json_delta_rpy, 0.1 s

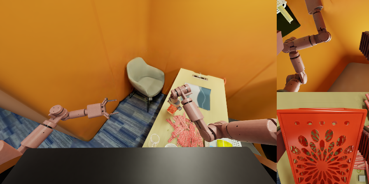R 532 -340 95, 31 -36 -88, -75 -66 0, 67. L 408 140 284, 22 -98 0, 80 18 57, 81. Base. Camera 60 0 794, 69 0 -73, -1 -100 0

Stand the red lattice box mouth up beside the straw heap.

{"right": {"position": {"x": -1.0, "y": 2.7, "z": 0.4}, "rotation": {"roll": -0.1, "pitch": -0.1, "yaw": 0.3}, "grip": 0.79}}
